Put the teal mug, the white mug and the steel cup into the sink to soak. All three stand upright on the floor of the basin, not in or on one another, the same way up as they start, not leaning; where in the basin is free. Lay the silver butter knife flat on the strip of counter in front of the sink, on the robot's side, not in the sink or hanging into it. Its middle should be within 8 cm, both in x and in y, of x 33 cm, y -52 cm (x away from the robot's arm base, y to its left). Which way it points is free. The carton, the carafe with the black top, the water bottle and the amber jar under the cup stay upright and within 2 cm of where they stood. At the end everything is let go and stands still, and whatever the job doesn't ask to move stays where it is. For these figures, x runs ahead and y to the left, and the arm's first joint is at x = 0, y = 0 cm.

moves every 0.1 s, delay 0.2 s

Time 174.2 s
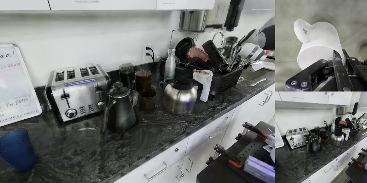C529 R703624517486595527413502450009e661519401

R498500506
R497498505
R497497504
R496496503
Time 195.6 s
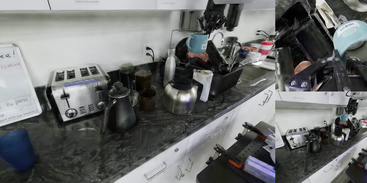C529 R586524427499598520400499497010e648457309

R546485504500496499490
R546484508500497499490
R547482512
R548481515500498498490
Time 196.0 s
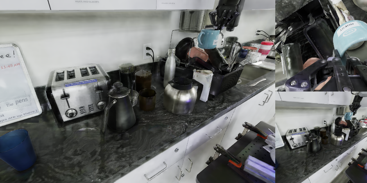C529 R598520430497598519400498492010e652458306

R548481517500498497490
R548482518500498497490
R547484521500498497490
R547486524500498496490
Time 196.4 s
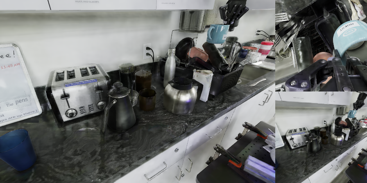C529 R611515435495598520401497490010e653458307

R546488526499499496490
R546489528499499495490
R546490529498499495490
R546491529498499495490
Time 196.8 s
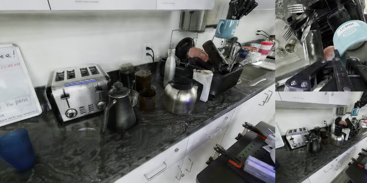C529 R623511441493598521401496488010e654457309

R546492529498499495490
R546493529498499496490
R545494528498498496490
R544496528498498497490
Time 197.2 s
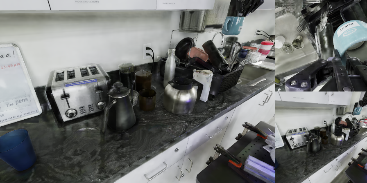C529 R636508449494598521401497487010e653456315

R543498528498498497490
R541499528
R541503529
R540506529
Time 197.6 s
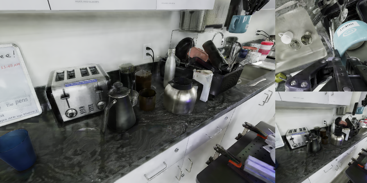C529 R649507457496598521401499486010e651456322

R540508529498498499490
R540513529498498499490
R539516529
R539519529498498499490
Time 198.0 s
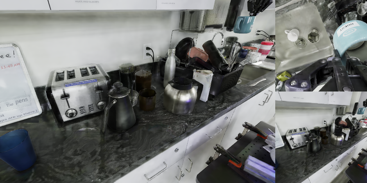C529 R661509465496598520401500484010e650456331

R537523528
R536527528499498499490
R535529527
R533533525500498500490
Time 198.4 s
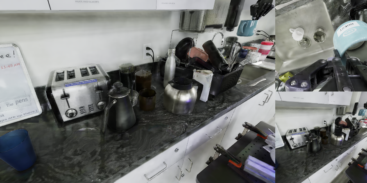C529 R672515472496598519402499482010e648457341

R531535523499497500490
R530536521499497500490
R529538520499497499490
R527540519500497499490
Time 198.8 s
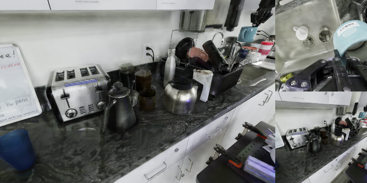C529 R680524478495598519402499480010e647460350

R526541518500497499490
R524543516499496500490
R523544515499496500490
R523544515499496500490
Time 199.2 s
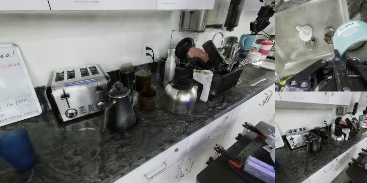C529 R687536483496598519403500477010e647463358

R521545515500496500490
R519545515500496501490
R518546514500495501490
R517546513499495501490
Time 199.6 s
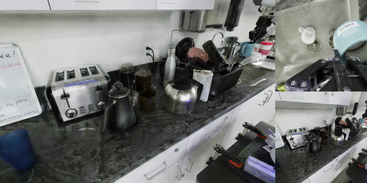C529 R693549487495598518404501473010e647467366

R517547513499495501490
R516547513499495501490
R516547512500494501490
R515548512500494501490
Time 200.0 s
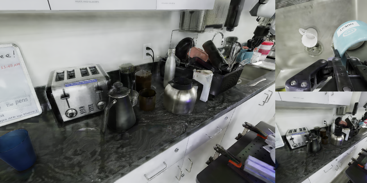C529 R697563491494598517405500468010e649472373

R515548511500494501490
R514548511500494501490
R513548511500494501490
R513548510500495501490
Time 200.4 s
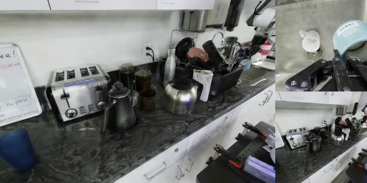C529 R701577494494598517407501462010e651479380

R512549510500495502490
R511549509500495502490
R511549509500495502490
R511549509500495502490
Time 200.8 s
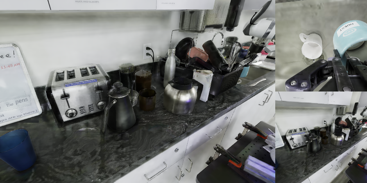C529 R704591496493598516410501457010e653486387

R510550508501495502490
R509547507501496502490
R507536505501497502490
R505530504
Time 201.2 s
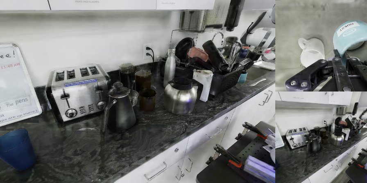C529 R706606498493599515412501452010e657494392

R503524504501498502490
R503521503
R503519502
R503518501
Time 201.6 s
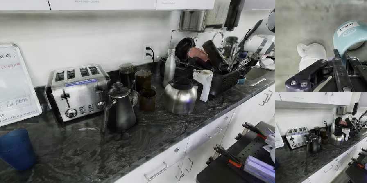C529 R707615499493599515413501450010e659501395

R503515500
R503514500
R502513500500499502490
R502512500
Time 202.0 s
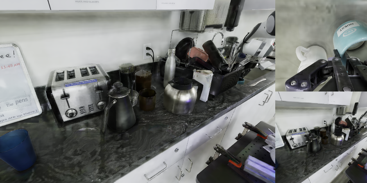C529 R708620500493599515414501450010e659504396

R502512500
R502510500
R502507499
R503505499
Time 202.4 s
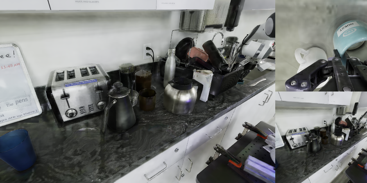C529 R708622500493599515414501449010e660505397

R502503498
R502503498
R502503498
R502503498
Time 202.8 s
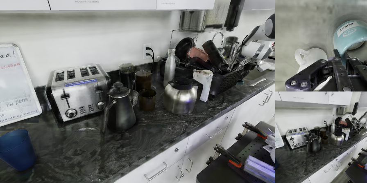C529 R708623500493599515414501449010e660506397

R501502498
R500501499
hold
R498500501
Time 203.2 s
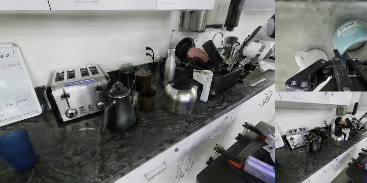C529 R709624500491598515414500449010e662506397

hold
hold
hold
hold
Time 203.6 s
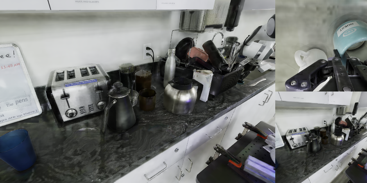C529 R708624500491598516414500449010e662507397

R500503499
R500506499
R500507499
R500509500
R500509501
R500507502
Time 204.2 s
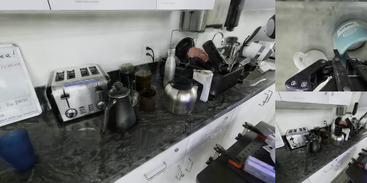C529 R708625500490598515414499449010e662507397

R500508502
R501508502
R501506502
R501507502
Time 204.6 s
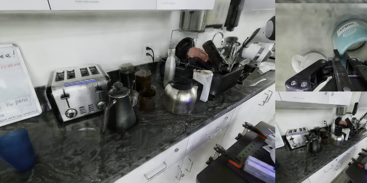C529 R708628499491598514414499449010e662509398

R501510501
R501511501
R501514501
R501516500
R501517500
R501519500
R500500500
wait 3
R500500500500500500523
R500500500500500500523
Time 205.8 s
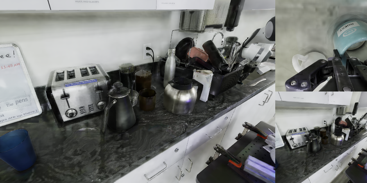C529 R708628500490598515414499449010e662509398

R500500499500500500523
R501501499500500500515
R501502497
R501502497
